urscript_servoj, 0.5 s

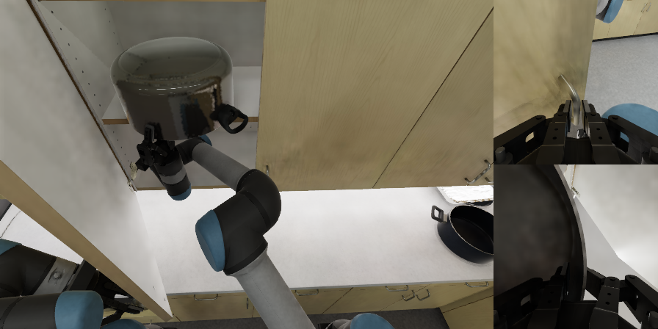R joints -141 -30 46 -288 -86 -155, 398 225 698, -6 3 100, -90 43 -7, 13. L joints -176 -150 139 -67 -134 107, 80 259 441, -10 -71 -70, -99 14 0, 14. Camera -61 19 1074, 67 -3 -75, -2 -100 2
servoj([-2.4600, -0.5305, 0.8091, -5.0227, -1.5053, -2.6971]) # right
rq_move(215) # right
servoj([-3.0780, -2.6157, 2.4222, -1.1661, -2.3444, 1.8671]) # left
rq_move(214) # left

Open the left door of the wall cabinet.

servoj([-2.4589, -0.5251, 0.8179, -5.0349, -1.5062, -2.6978]) # right
rq_move(255) # right
rq_move(215) # left
